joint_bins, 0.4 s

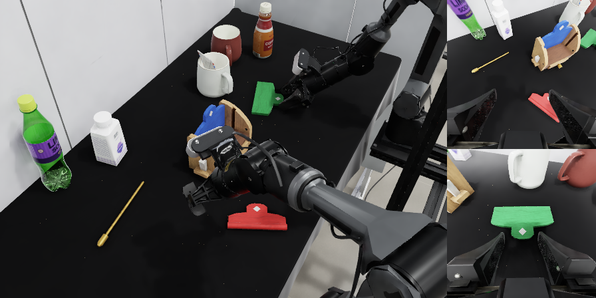R joints -9 90 -16 -38 -32 15, 303 -271 17, 72 26 -65, 32 -95 -1, 62. L joints -27 64 -41 -1 35 3, 264 180 142, 52 -27 -81, -46 -89 0, 99. Camera -2 635 787, 33 -61 -72, -88 -48 0

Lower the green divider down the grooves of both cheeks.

132 137 125 139 124 120 157 128 128 128 128 128 128 255
